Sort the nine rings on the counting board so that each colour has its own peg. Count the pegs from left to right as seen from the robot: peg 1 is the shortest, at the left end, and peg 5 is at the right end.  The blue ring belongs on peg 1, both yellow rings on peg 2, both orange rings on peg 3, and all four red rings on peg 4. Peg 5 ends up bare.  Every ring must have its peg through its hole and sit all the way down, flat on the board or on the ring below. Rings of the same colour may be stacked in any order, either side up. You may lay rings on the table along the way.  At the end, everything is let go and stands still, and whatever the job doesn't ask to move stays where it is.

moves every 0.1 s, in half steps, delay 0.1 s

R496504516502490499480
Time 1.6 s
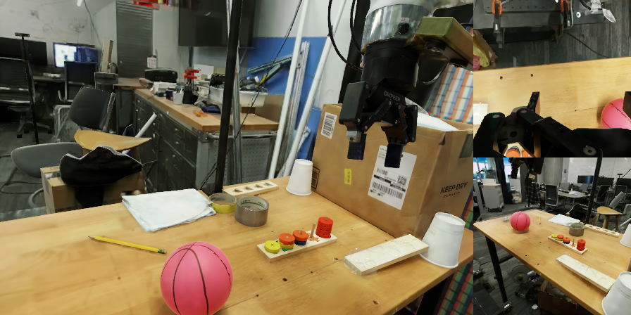C518 R553534355495595468414480454083e613461271

R492510531502482499480
R487518554505466496483
R481524572507454496492
R478530588508446493500
R474534597508444493500
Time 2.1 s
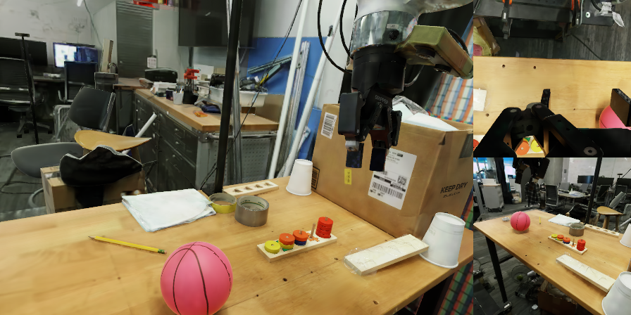C518 R552537359499595469422480441063e610461276

R474540603508444493500
R473542606508444493500
R480532583507456494500
R479534579507458494500
R480538581509454495500
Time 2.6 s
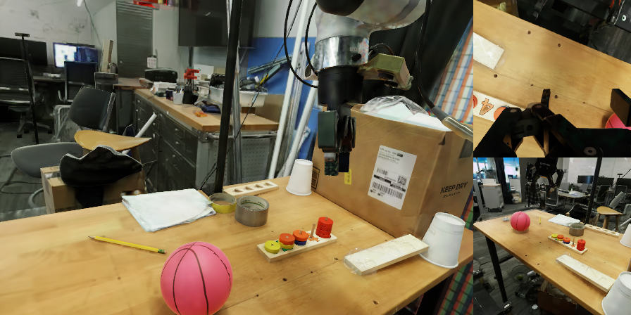C518 R548545374511596474443485419063e601462289

R483530570507462496500
R483540570507458496500
R482548574509456495500
R485540563507462496500
R484550561507458496500
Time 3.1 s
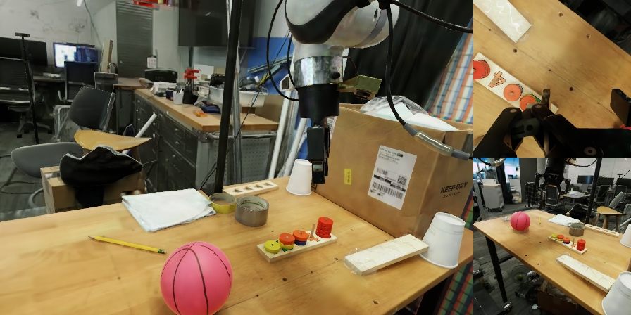C518 R545553385518596481465488407063e595465297

R483558563509454495500
R487546554507462496500
R487556550507458496500
R487564550509452495500
R491548540508462498500
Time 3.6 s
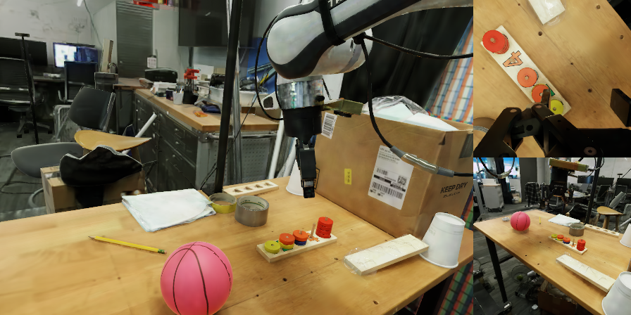C518 R543563394524597489488492401063e590467303

R493558533507458496500
R496564528509454495500
R497572526509446495500
R497574518509446495500
R499558511508458498500
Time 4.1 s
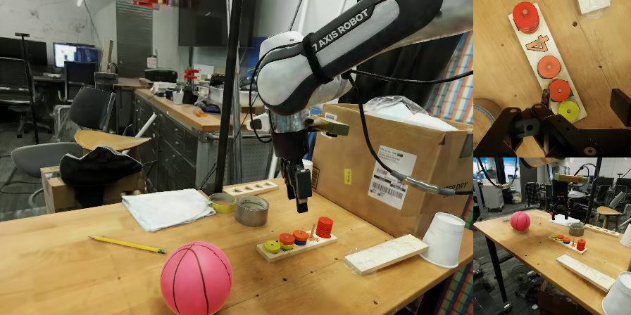C518 R541575400527596500514496401063e587469307

R502546506508460498500
R504536505506464498500
R503530503506466498500
R502526501506470498500
R502524501506474498500
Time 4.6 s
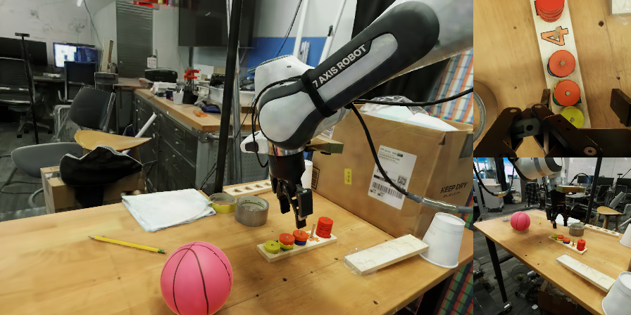C518 R541584402528596508535498407063e586470308

R502522499506478498500
R502520499504480501500
R502520499504480501500
R502518499504482501500
R502512501504486499500
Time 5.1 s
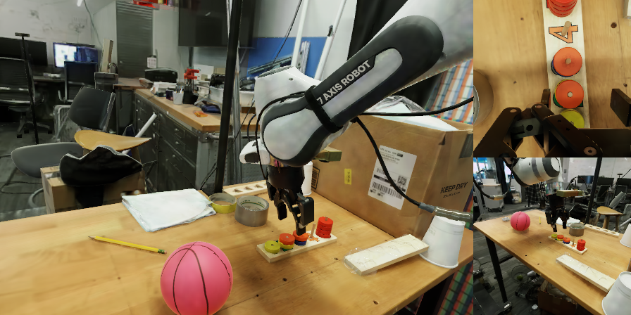C518 R541588402527595512545499411063e586470308

R502506501504490499500
R502502501502494499500
hold
hold
R501498502502494501500
R499498504502494501500
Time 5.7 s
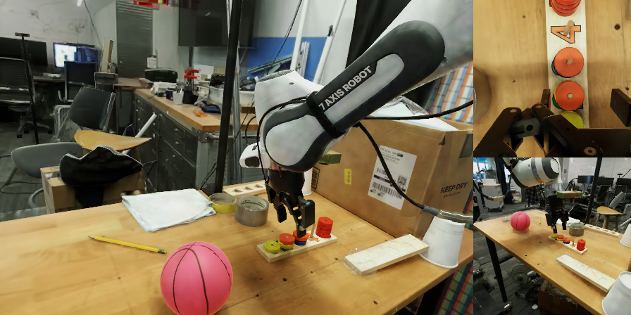C518 R541589402527595514549499413063e586470308

R500508506
R500516506
R500524508
R500520508
R502520508500498500500
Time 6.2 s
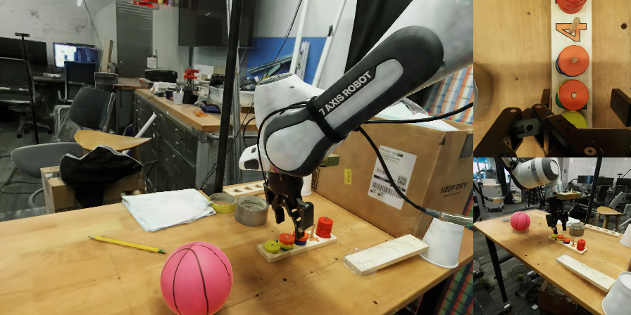C518 R540591403527595515551500414063e585471309

R502518508
R503518510
R503520510
R502518508
R502516508
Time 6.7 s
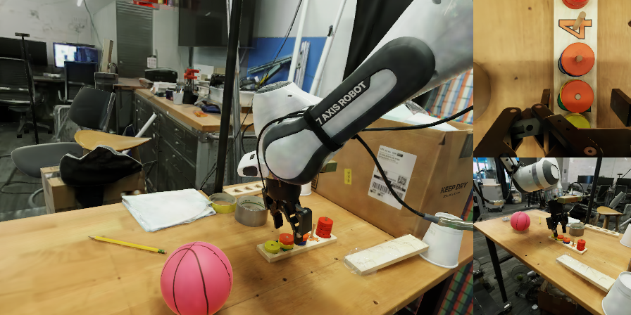C518 R540594403527595515552499414063e584472310

R502510506
R504504505
R504500507
R504500507
R504500507
R504500505
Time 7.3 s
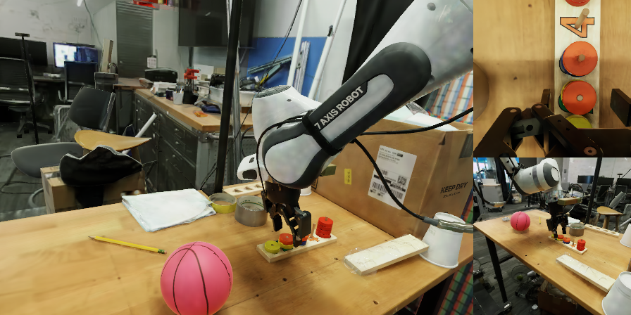C518 R540596403527595515552499415063e584472311

R501500504
hold
hold
hold
R498500501502500499462
R498500501502500499462
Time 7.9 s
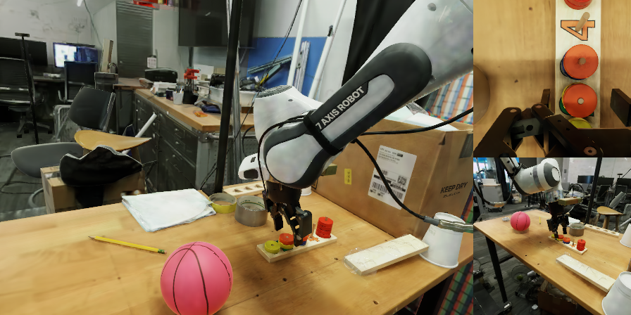C518 R541596404526595516552500415061e584472311

R499500498502502499465
R499500496500502500474
R499500496500502500482
R498500494500500500490
R502482491500500500490
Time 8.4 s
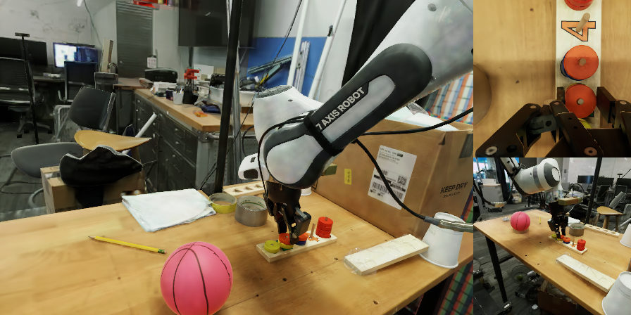C518 R541596404527595516552500414035e584472311

R503464489500500500490
R503454489
R505446488
R515438496
R524432505
R548446521
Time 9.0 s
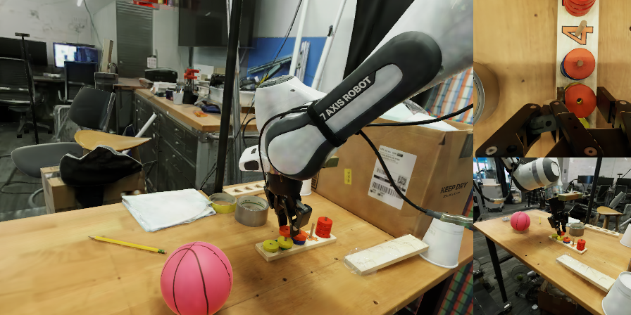C518 R540590405526595518551502414035e585471309

R566460533
R562476528494498500490
R562482526494498500490
R552484522494496500490
R545482520494496502490
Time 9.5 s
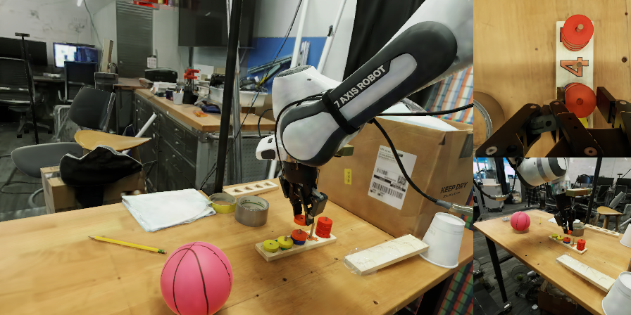C518 R550586410527595518550502413035e589470308

R537482518496496501490
R530486516496496501490
R524490512497496503490
R520494511497494503490
R518496511497494503490
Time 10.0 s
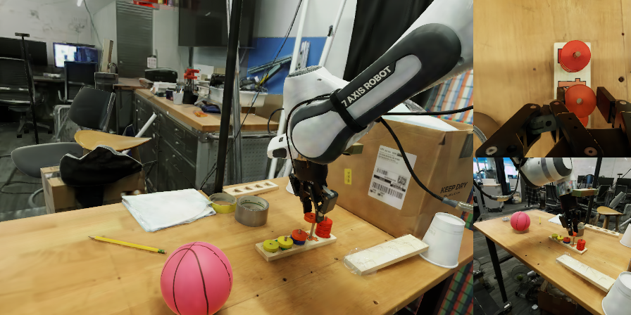C518 R556585413528594517549501413035e590469309

R513504509497494503490
R507510504497496503490
R505510503497496503490
R504512501497496503490
R504510501497496503490
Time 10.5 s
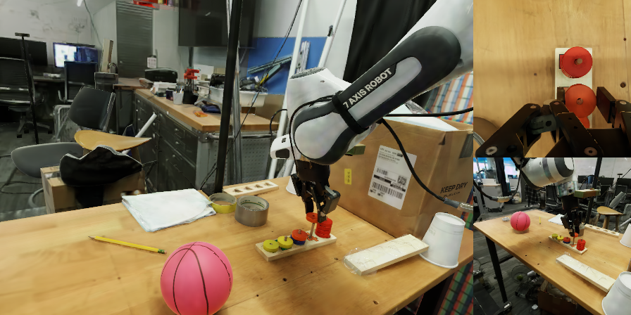C518 R557586414528595517550501413035e590470310

R506506500497496503490
R506504500497496503490
R506502500497496503490
R506502500497496503490
R506502498496496501490
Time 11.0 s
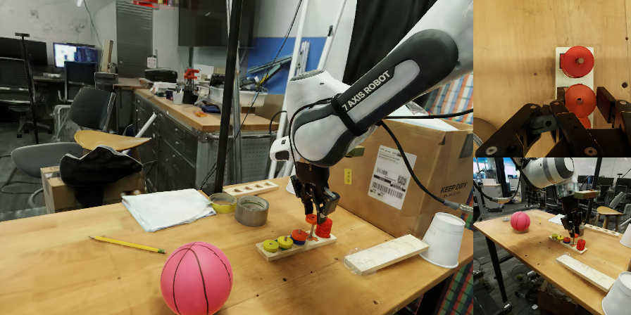C518 R557587415528595517550501413035e590470310

R504502499
hold
hold
hold
hold
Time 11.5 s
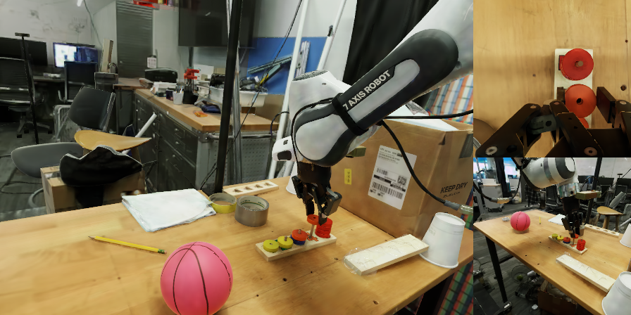C518 R558587415527595516551500414035e590470310

hold
hold
hold
R499502502
hold
hold
R499502502
R499502502
hold
R499502502
hold
hold
R499502502
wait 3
R499502502
hold
hold
R501502502
R500504500
R500504500
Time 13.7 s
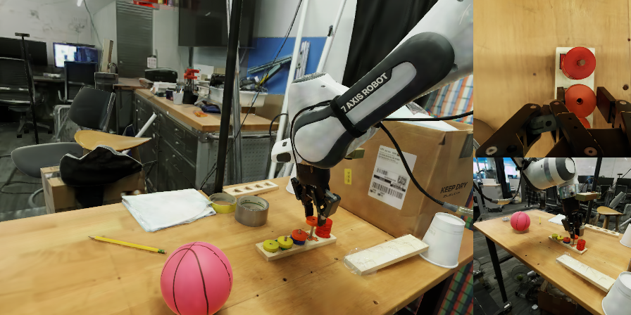C518 R558588415527595516552500414035e589470311

R500510500
R500514500
R500516500
R502518499
R501518498
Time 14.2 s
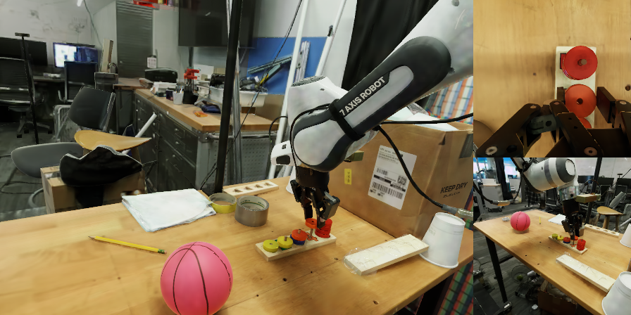C518 R558590415527595516552500415035e589471312

R501516498
R501516498
R503518497
R503516497
R503518495
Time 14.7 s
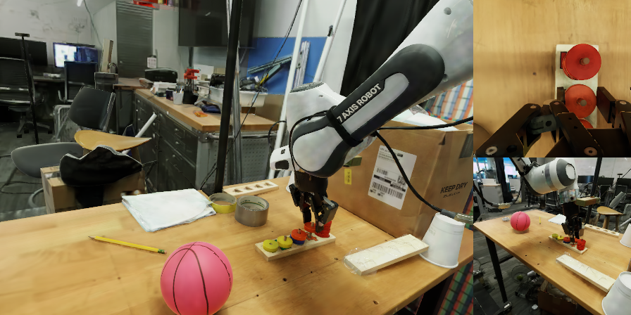C518 R557593415526595515552499415035e588472313

R503518495
R505516494
R505518494
R505518494
R507516494
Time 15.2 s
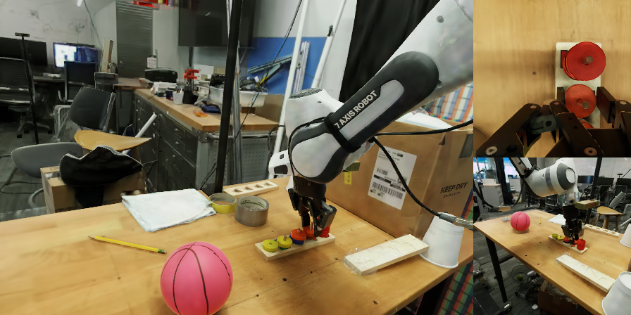C518 R557596415526595515552499414035e587473315

R507512494
R507506494
R507502494
R507500494
R507500494
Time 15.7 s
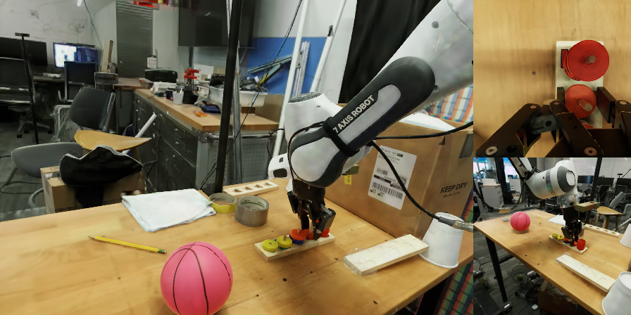C518 R557598415526595515552499414035e587474316

R507500494
R506500492
R504498493
R504498493
R504498493
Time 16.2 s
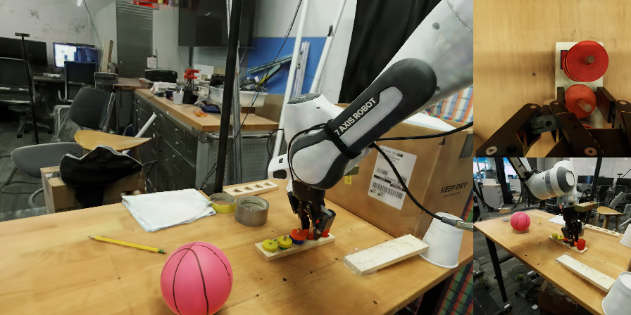C518 R557598415527595516551500414035e587473316

R504498493
R503498495
R503500497
R502498499500500500528
R500496500500500500528
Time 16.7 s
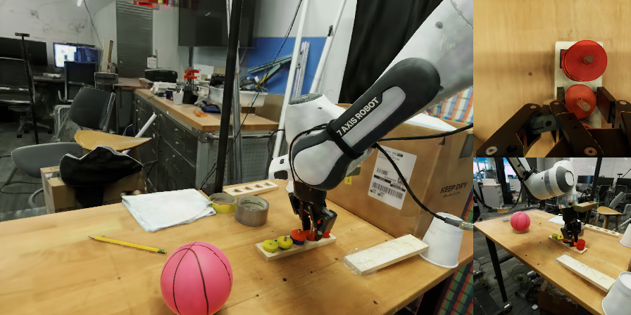C518 R558598414527595516551500414035e587473315

R493494498500500500527
R484488496501500502519
R464484485501500502511
R445482474
R424484460
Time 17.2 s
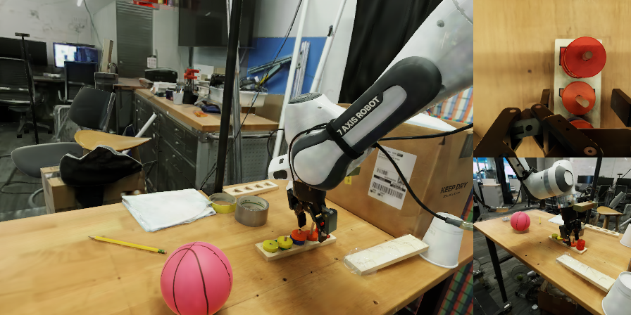C518 R556598414526595517552501414063e587473314

R413486452
R434490461
R439492462
R444496466
R447496470
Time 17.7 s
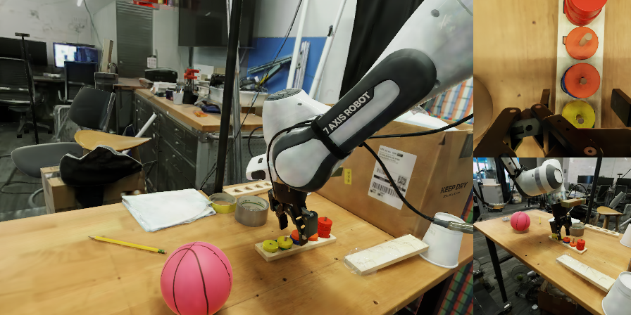C518 R543597406525595518552502415063e584472312

R448498471
R454498478
R460500483
R466500489
R471500492
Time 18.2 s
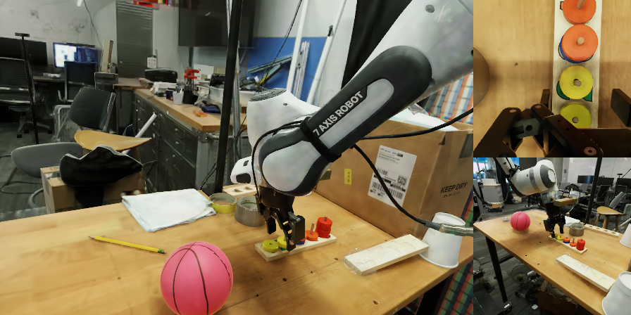C518 R536597401525595518552502415063e583472310

R472500496
R472502496
R472502498
R475504501
R480508504
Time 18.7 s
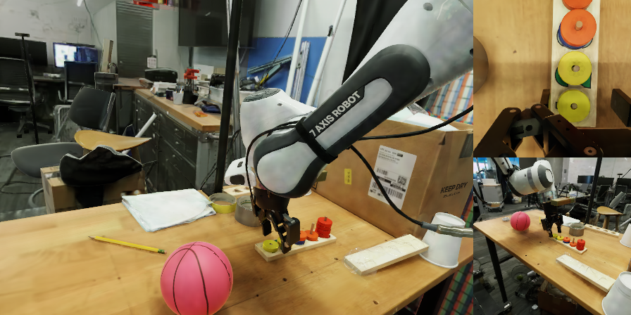C518 R533597399525595518552502415063e582472310

R483508505
R485506506
R483506507
R484504509
R484504509
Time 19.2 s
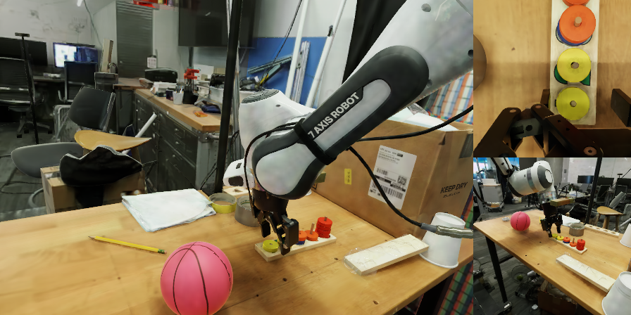C518 R533598398525595518552502415063e582472310

R484502509
R486502508
R488502508
R493502504
hold
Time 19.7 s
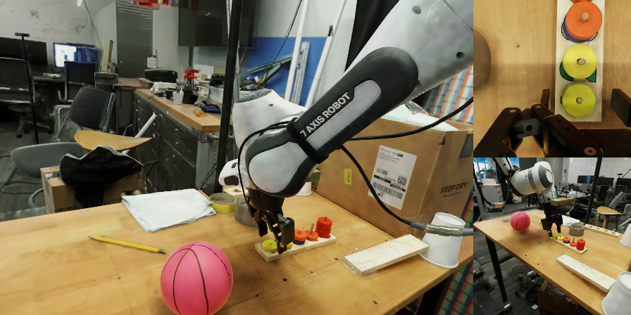C518 R531598399526595517552501415063e580473311

hold
hold
R501498498
R503498497
R503498497
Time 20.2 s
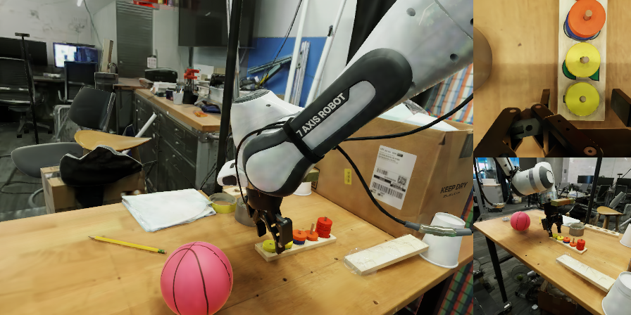C518 R530599400526595516551500414063e580474312

R503498497
R503498497
R503498497
R501498498
R501498498
R501498498
R501498498
R501498498
R501498498
R503498497
R503500497
R503500497
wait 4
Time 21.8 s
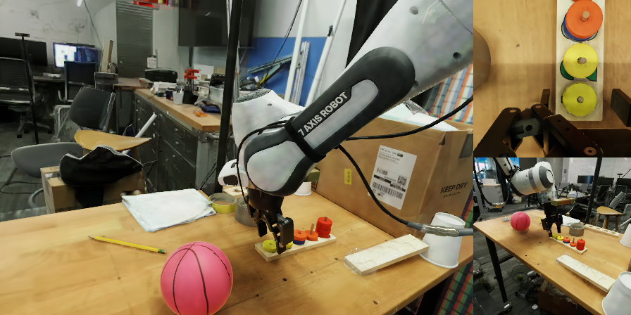C518 R531598399526595516551500414063e580474312

R500500500500500500461
R500500500500500500461
R502500499500500500465
R501500498500500500474
R501500498500500500482
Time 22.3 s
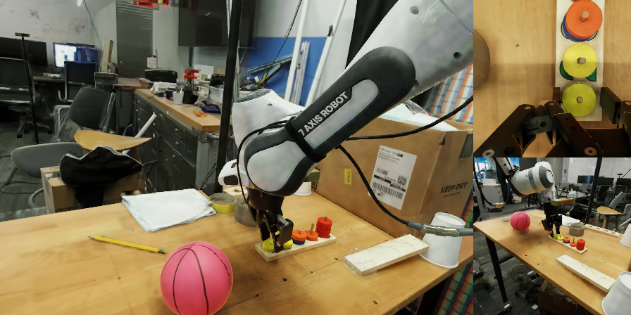C518 R531598399526595516551500414039e580474312

R501500498500500500490
R506482492500500500490
R509464489500500500490
R509454489
R510452491
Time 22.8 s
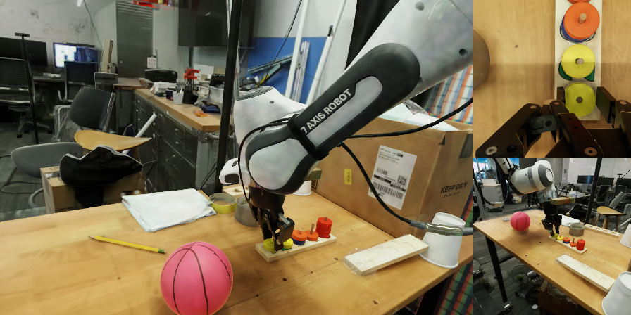C518 R531596399526595516552500414035e581473311

R509460504
R511468518
R524480524
R531488528
R533492528
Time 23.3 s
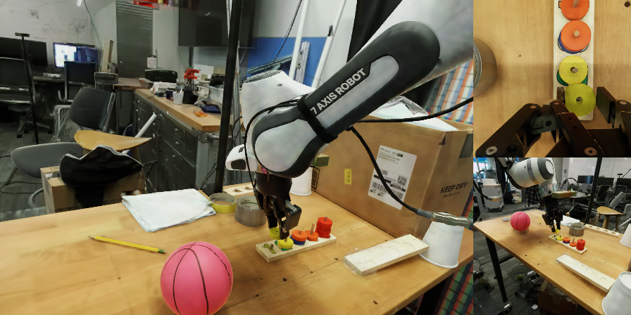C518 R534590400526595517552501414035e584470308

R525494522
R520500517
R515502516
R515506514
R512506513
